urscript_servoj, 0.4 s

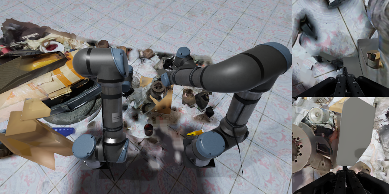R joints -65 -106 -122 -38 92 -24, 504 -197 277, 5 6 -100, 76 -65 0, 0. L joints -94 -132 -115 -33 98 -30, 485 171 100, -16 14 -98, 41 -89 -20, 0. Camera -175 -6 1206, 51 1 -86, -1 -100 -2
servoj([-1.1284, -1.8566, -2.1275, -0.6623, 1.6066, -0.4256]) # right
rq_move(255) # right
servoj([-1.6357, -2.2993, -2.0025, -0.5838, 1.7040, -0.5284]) # left
rq_move(255) # left

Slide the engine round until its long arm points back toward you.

servoj([-1.1321, -1.8635, -2.1122, -0.6597, 1.6104, -0.4517]) # right
rq_move(254) # right
servoj([-1.6409, -2.2959, -2.0121, -0.5899, 1.7005, -0.5561]) # left
